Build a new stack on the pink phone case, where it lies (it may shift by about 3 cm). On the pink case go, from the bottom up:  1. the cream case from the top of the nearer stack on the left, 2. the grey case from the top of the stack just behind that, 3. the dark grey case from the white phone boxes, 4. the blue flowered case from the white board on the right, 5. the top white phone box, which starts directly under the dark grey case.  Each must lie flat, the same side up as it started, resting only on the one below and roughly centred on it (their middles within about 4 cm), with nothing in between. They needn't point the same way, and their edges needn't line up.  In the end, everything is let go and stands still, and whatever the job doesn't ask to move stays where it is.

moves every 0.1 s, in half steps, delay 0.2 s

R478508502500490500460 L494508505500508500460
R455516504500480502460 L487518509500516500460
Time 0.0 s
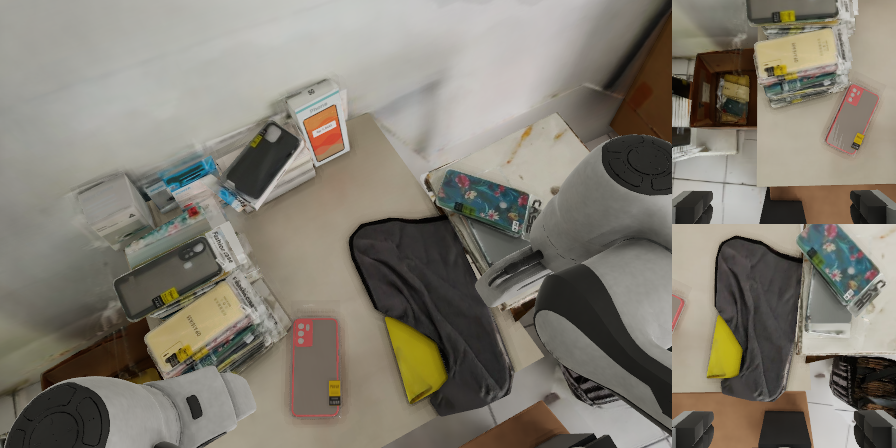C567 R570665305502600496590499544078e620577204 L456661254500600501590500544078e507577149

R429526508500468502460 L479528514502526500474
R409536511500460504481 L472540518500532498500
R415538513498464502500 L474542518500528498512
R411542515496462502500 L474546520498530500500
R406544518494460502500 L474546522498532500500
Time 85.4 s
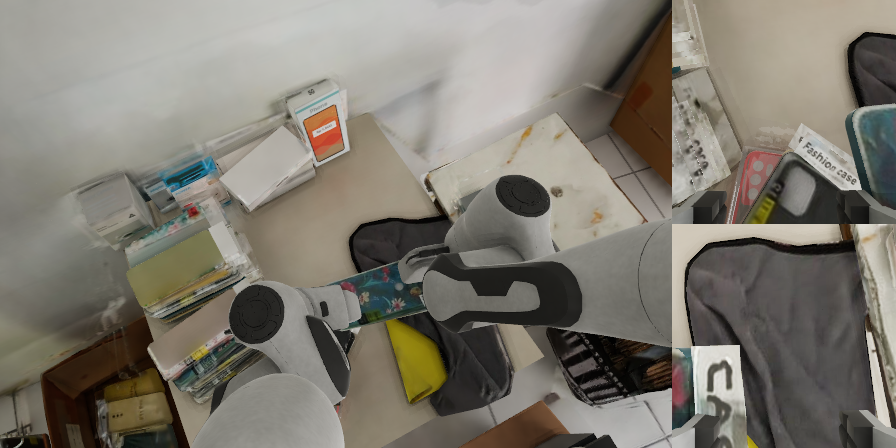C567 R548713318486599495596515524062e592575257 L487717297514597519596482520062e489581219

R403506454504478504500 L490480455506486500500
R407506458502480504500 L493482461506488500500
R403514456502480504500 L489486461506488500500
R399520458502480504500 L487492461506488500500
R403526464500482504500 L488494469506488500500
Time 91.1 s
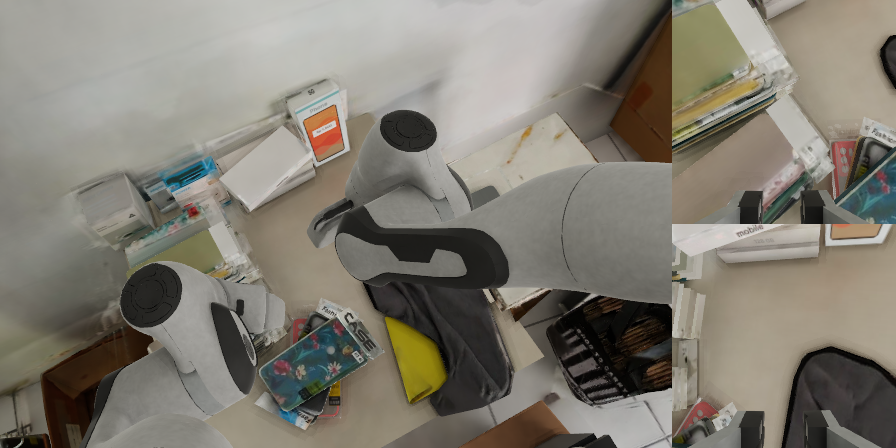C567 R510699341481598499582516555021e582583269 L459700302508599514599493492021e482577210

R471520606 L478508627497540508500
R474518604502496500500 L478506623499538508500
R473518606502496502500 L478504625499538508500
R473516608 L476504626499540508500
R474516604502496502500 L476504622499538508500
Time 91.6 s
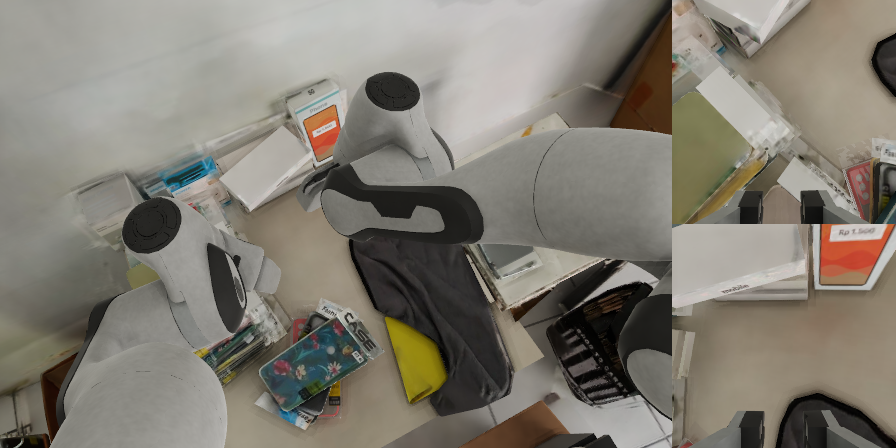C567 R505699355481598501581515557021e579589277 L457700318509599511596494471021e477583219

R473516608 L474504626499538508500
R473518606504496500500 L474504624499538508500
R476518602 L476504620499536508500
R483518581 L480506597502528506500
R486518573502496500500 L481506587502524506500
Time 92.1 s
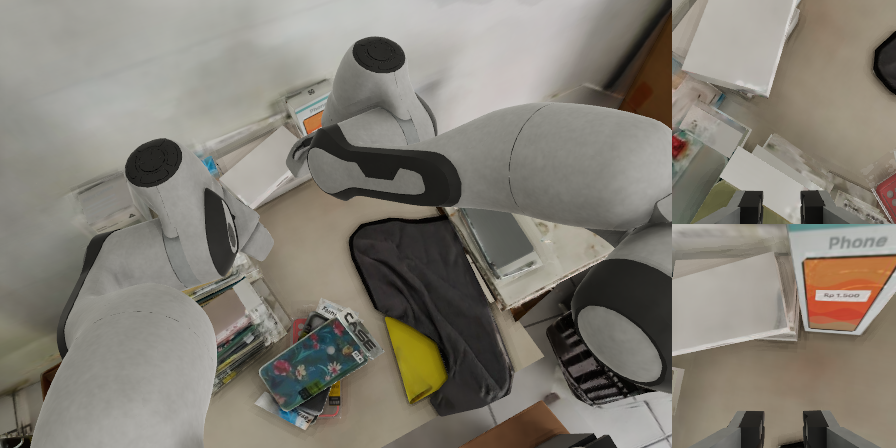C567 R500699371479598503580515558021e575597285 L455700335509599508586496450021e474591230

R489516565 L482504577502520506500
R491514559 L480500571502518506500
R493514556 L483498565502516506500
R496514550 L483498559502514506500
R498514546 L484500551502512506500
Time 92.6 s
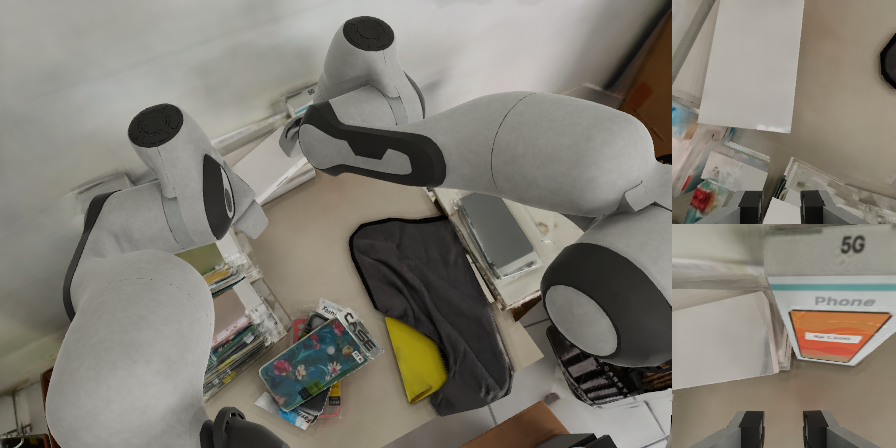C567 R497699380478597504579515560021e573604290 L454701346509599507579497438021e471599237

R501514542502498500500 L484500547502510506500
R501514540 L484500545502510506500
R501514538 L484500543502510506500
R503514536 L485500541502508506500
R505514533 L483500535502506506500
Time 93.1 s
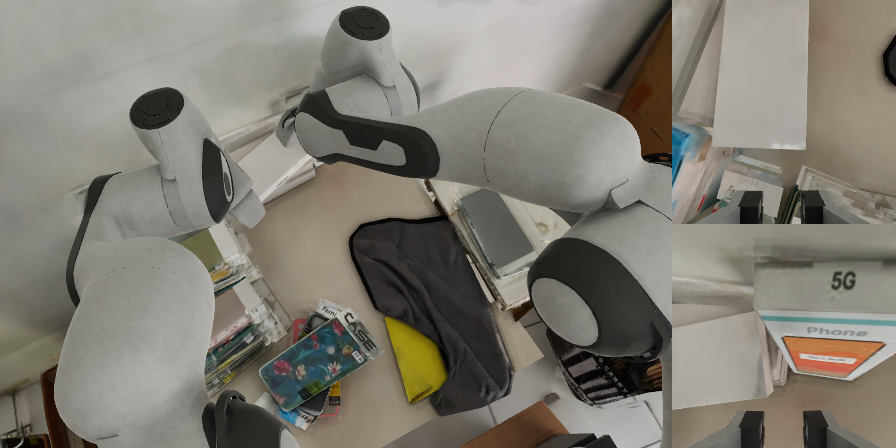C567 R495699385477597505578515560021e572608292 L453701351509599506574497433021e471603240

R506514527 L483500531502504506500
R508514523 L484500525502502506500
R508514521 L486498523502502506500
R509512519 L486498521502502506500
R509512519 L486498521504502506500
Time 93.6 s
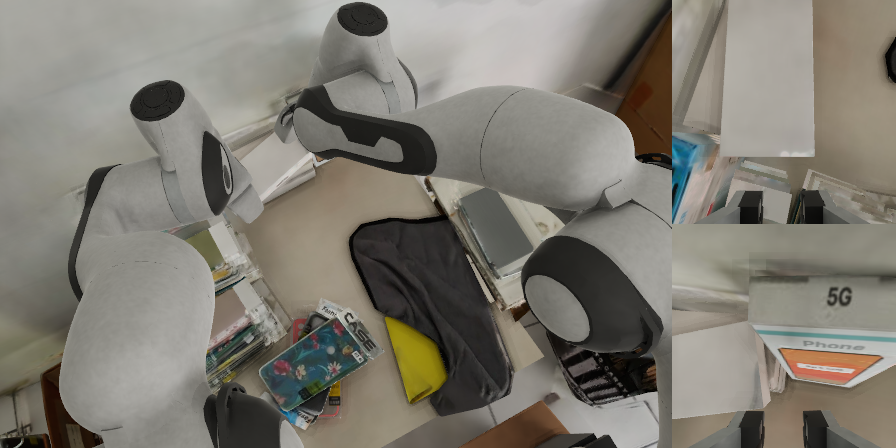C567 R495699387477597505578515560021e571610293 L453701353509599505573497431021e470606242

R509512517 L489500517
R505510512 L493502513
R502506506 L495502508
hold
R496496498
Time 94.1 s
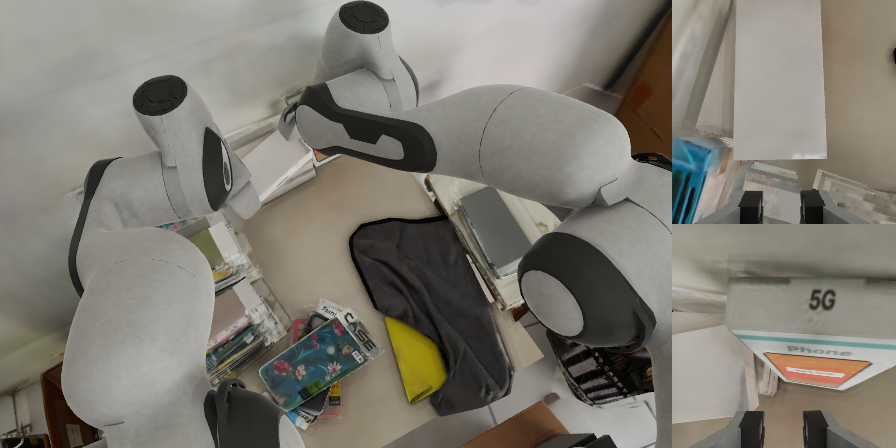C567 R496702390478597505578514561021e571612295 L452701356506600506571500430021e470607243

R496494496 L498498496
R498496496 L500498496
R502498496 L500498496
R504498496 L502498496
R504498498 L502498496
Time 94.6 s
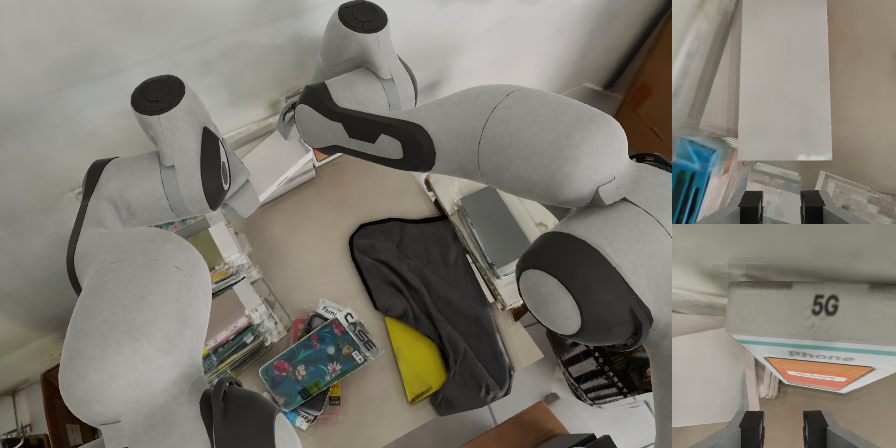C567 R495701389478597505578515561021e571612295 L451701356506600507572500431021e469608243

R504498496 L502498496
R502498496 L500498496
R502498496 L500498496
R500498496 L500498496
R502498496 L500498496
R502498496 L500498496
R502498496 L500498496
R502498496 L500498496
R502498496 L500498496
R502498496
R502498496
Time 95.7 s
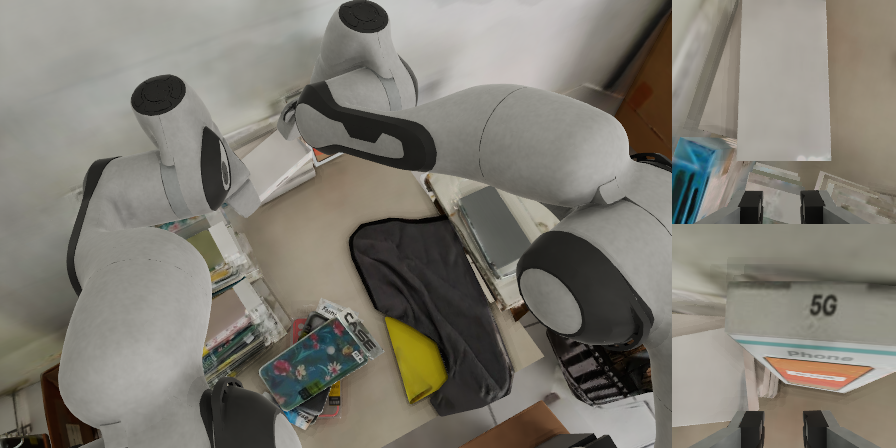C567 R495701390478597505578515561021e571612295 L451701356507600507572500431021e469607243

R502498496
hold
hold
hold
hold
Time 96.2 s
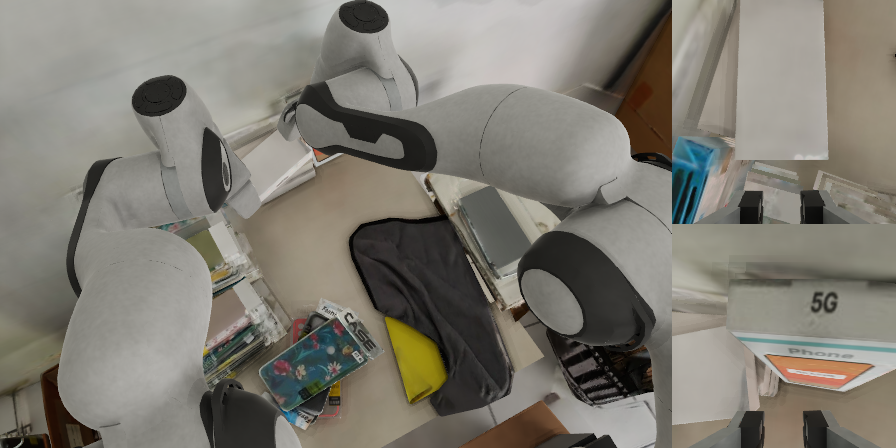C567 R496701389478597504578515561021e572612295 L451701356506600507572500431021e470607243

hold
hold
R496512506500508504500 L500512502498500500512
R493522507501514508500 L502524502498500500512
R489534511501522514500 L502536502498500500507
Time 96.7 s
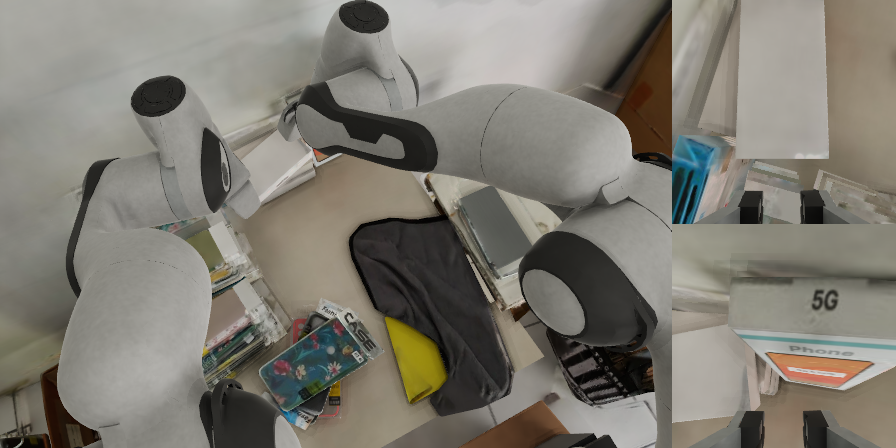C567 R496701389478597504578515561021e572611295 L451701356506600507572500431026e469607243

R485544513501526518500 L504546504
R483550513499524518500 L504554506
R483552513499518514500 L503554508
R483550513499514512500 L503550510
R483538513499512512500 L501536510
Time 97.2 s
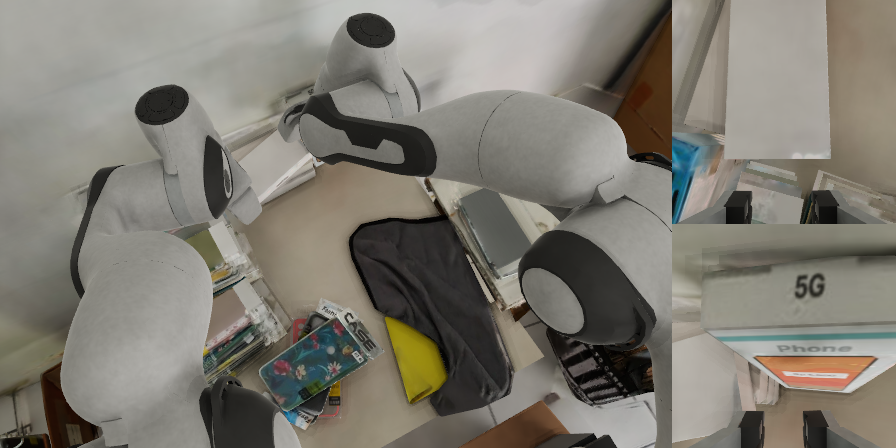C567 R496706389474596508583518553021e572612295 L451706354507600506572499431033e469608244

R483532513497510510500 L501530512
R485530511497508508500 L501526512
R485528511499506508500 L501526512
R485530513499506508500 L503528512
R483530513499506508500 L503528512
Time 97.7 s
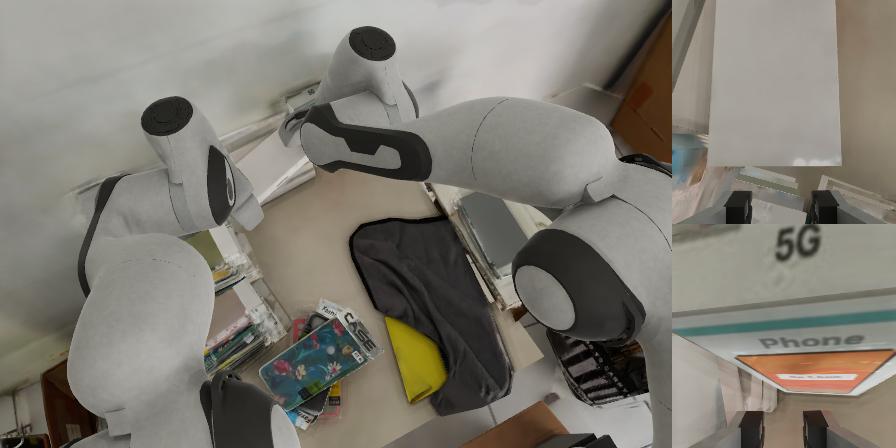C567 R496710389473596508584519551021e571615296 L451711354507600506572499431033e468611245

R483530513499506508500 L503526512
R483528513499506508500 L501524512
R483522513499506508500 L501520512
R483518513499504508500 L501516512
R483514515499504508500 L503512514
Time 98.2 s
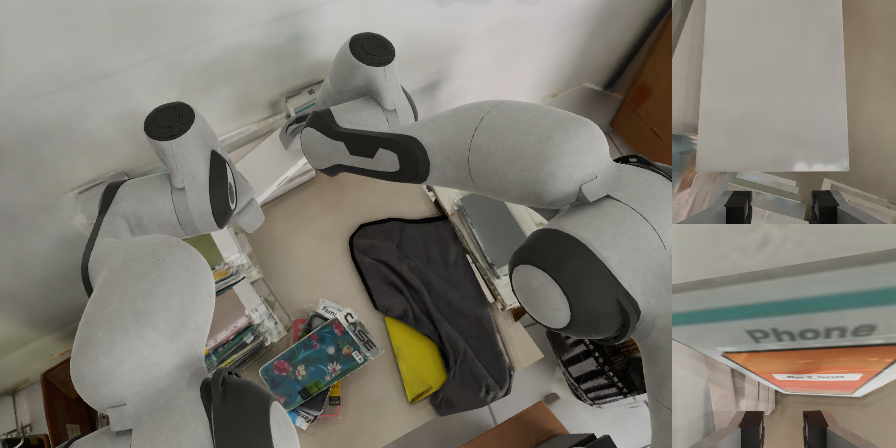C567 R496713389473596508584519550021e571616297 L451713354507600506572499431033e468612245

R483514515499504508500 L503512514
R485514515499504508500 L503510514
R485512515500504506500 L501508514
R489510513 L499504512
R491506511 L497502508
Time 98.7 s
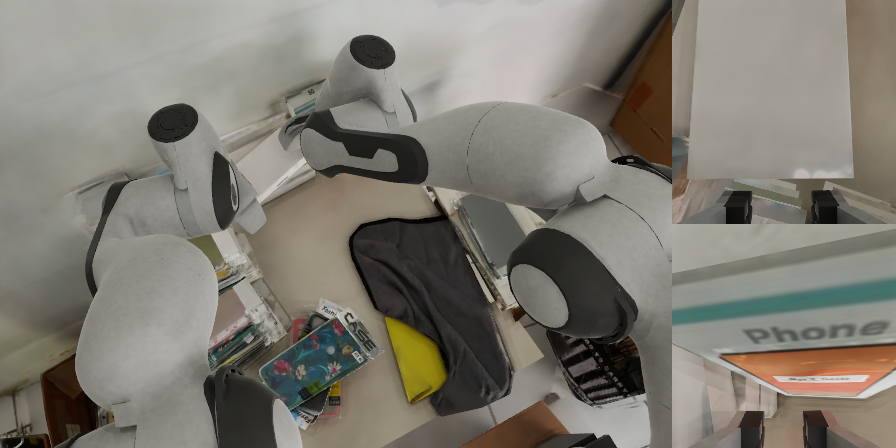C567 R495714389471595508585521549021e571617297 L452715355507600506572499431033e468613246

R495500508 L496498504
R498498504 L498498500
R500496498 L498496496
R500496496 L500498494
R502498494 L502498494
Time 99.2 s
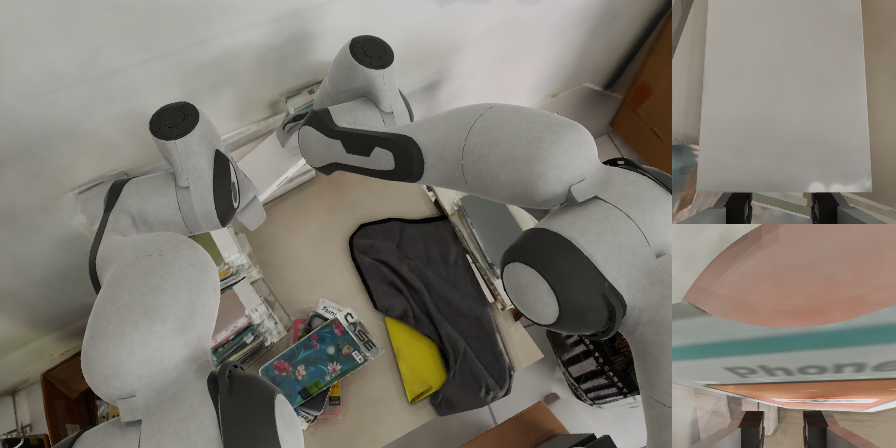C567 R493715392470595509585523548021e570620298 L451715357506600507572500431033e469614247

R502498496 L502498494
R502498496 L502498494
R502498496 L500498496
R502498496 L500498496
R502498496 L500496496
R502498496 L500496498
R502498496 L500496498
R502498496 L500496498
R502498496 L500496498
R502496496 L500496498
R502496498
R502496498
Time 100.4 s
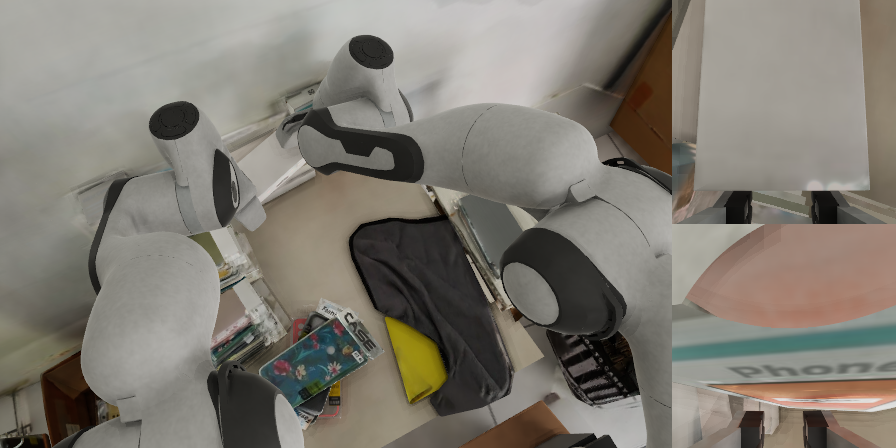C567 R493715391470595509585523548021e570620298 L452715356506600506572500431033e469614247

R502496498
R502498498
hold
R502500498
R502502498
